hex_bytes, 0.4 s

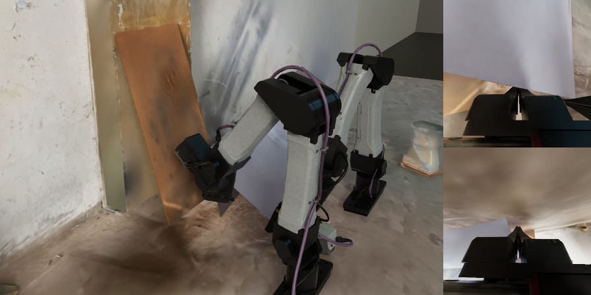R 114 613 935, -42 90 12, -55 -15 -82, 0. L 0 565 1017, 22 49 84, 96 2 -27, 0. Camera 631, -1 39 92, 100 1 0

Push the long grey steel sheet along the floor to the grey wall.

7D47977FB81D7D9871FFF8307EC86180B7F6802FFF
